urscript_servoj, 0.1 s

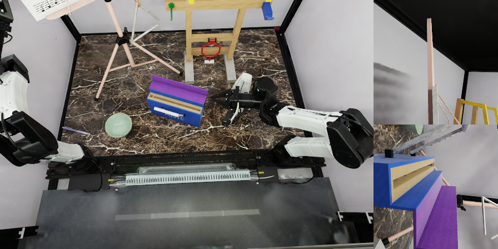R joints 37 68 21 37 -43 -100, 205 -119 181, 21 97 -14, 1 14 99, 0. L joints 27 79 69 79 46 -77, 317 424 570, 55 -52 65, -79 -57 22, 30. Camera -189 -3 878, 38 -1 -92, -4 -100 -1
servoj([0.6414, 1.1947, 0.3604, 0.6476, -0.7492, -1.7466]) # right
rq_move(255) # right
servoj([0.4770, 1.3751, 1.1980, 1.3749, 0.8016, -1.3514]) # left
rq_move(174) # left

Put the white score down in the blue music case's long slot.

servoj([0.4338, 1.3916, 1.2537, 1.2810, 0.7719, -1.2786]) # left
